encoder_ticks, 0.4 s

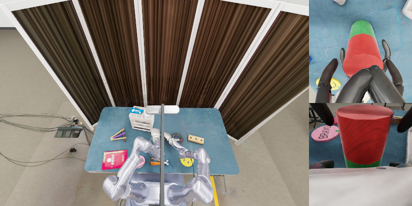R joints 55 -104 14 -55 -77 34 41, 450 1 57, -25 90 -35, 96 26 0, 94, tips -20 76 136, -31 152 143, -31 74 86, -43 74 67, -58 71 57. L joints -122 -99 4 -80 -55 65 49, 446 20 126, 1 -26 -97, 100 1 0, 83, tips 27 79 135, 43 147 145, 34 77 77, 47 83 63, 62 81 51. Camera -63 18 1289, 62 2 -79, 3 -100 0
2673,861,2205,1420,1170,2437,2511,94,-20,76,136,-31,152,143,-31,74,86,-43,74,67,-58,71,57,658,920,2090,1143,1427,2785,2601,83,27,79,135,43,147,145,34,77,77,47,83,63,62,81,51

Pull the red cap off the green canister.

2678,847,2208,1429,1174,2436,2511,51,-18,86,128,-32,137,145,-31,74,86,-43,74,67,-58,71,57,668,906,2090,1162,1433,2779,2602,46,25,85,130,45,136,145,34,77,77,47,83,63,62,81,51
